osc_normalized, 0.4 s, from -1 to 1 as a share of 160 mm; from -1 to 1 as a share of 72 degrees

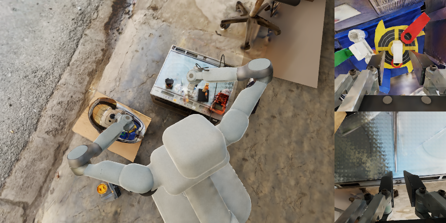R 455 -417 296, 31 -43 -85, 82 57 0, 18. L 399 216 123, 12 4 -99, 35 -94 0, 36. Camera 23 89 1531, 23 -13 -96, -49 -87 0

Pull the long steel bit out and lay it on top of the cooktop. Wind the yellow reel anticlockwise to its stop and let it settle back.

[-0.003, 0.001, 0.002, 0.000, 0.000, 0.001, 0.65, 0.000, -0.011, -0.001, -0.003, 0.000, 0.000, 0.23]
